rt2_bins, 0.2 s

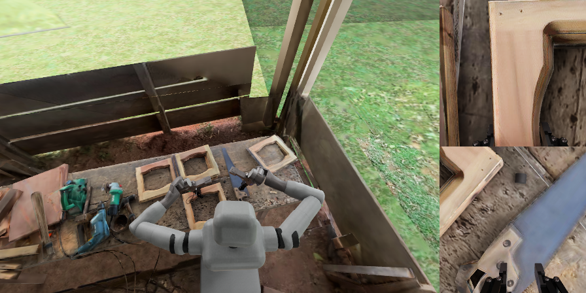R 384 -103 95, 16 26 -95, 84 -54 0, 33. L 378 183 16, 10 -36 -93, -96 -28 0, 54. Camera -120 44 1337, 56 -1 -83, -4 -100 -2

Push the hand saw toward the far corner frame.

0 128 137 129 126 130 126 144 128 128 128 128 128 128 207
